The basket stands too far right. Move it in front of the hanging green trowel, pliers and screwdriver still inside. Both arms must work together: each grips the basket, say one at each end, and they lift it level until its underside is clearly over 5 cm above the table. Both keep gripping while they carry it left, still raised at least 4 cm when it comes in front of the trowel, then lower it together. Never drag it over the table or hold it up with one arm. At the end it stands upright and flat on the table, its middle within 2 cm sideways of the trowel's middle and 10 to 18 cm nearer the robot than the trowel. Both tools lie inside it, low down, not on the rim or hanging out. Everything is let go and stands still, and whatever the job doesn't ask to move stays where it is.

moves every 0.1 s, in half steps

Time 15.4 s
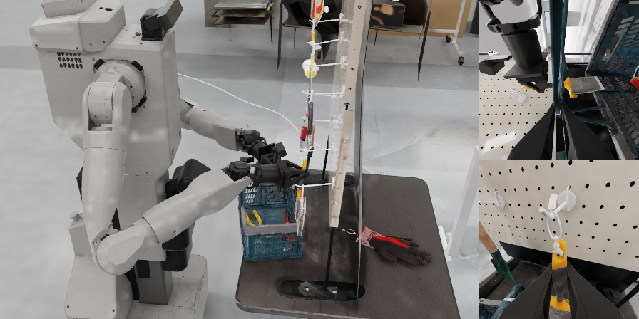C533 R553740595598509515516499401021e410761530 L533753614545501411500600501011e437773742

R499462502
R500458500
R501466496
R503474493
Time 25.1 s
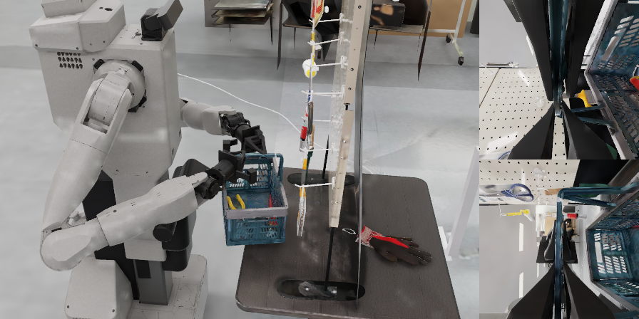C533 R503735617555502583500600497012e376755529 L519736613545504411498600504012e435773744

R496484500 L498478499495502496490
R497484501 L498478499493500495490
R497482501 L498478499493500497490
R497484501 L498480499494502498490
R497488501 L498484499
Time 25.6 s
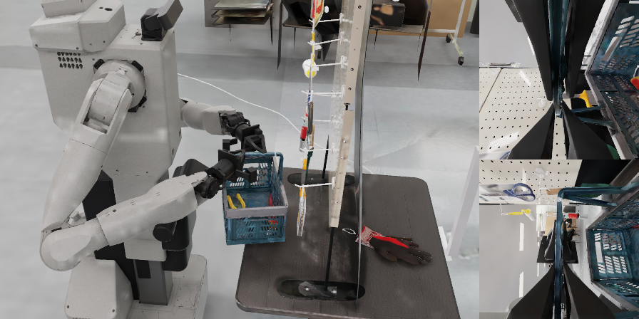C533 R503734617555502583501600498012e376755529 L519735613545503411498600502011e435773744

R497492501 L500488500
R498496499 L500492500
L500494500
hold
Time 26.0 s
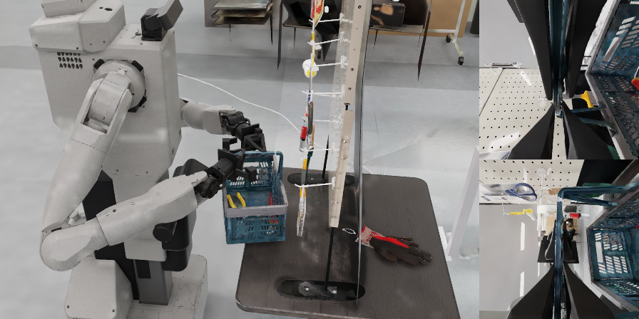C533 R503733617555501583501600499012e376755529 L519734613545502410499600502011e435773744

hold
R506500517500504500490 L507498516500502500490
R512500535500506500490 L514500531500506500490
R522504558499512502490 L521500551501510498490
R526506570499514502490e525566583 L525504563501512498490
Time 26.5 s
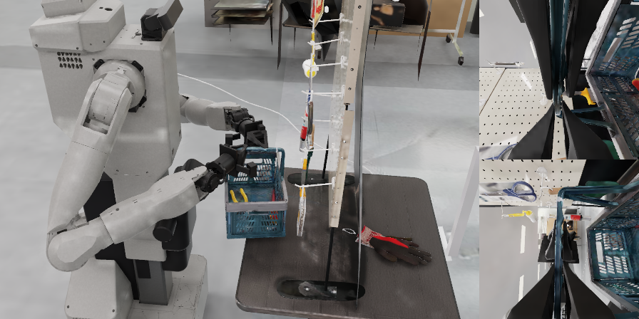C533 R505733624559500580501600499012e378760535 L521733619539501408499600501011e436770749

R522502560500512500490e519560583 L522502554501510498490
R526500560500512500490e520556585 L524504554503510499490
R528502565499514502490 L526504560502510501490
R524502559499512502490 L526504553500508500490
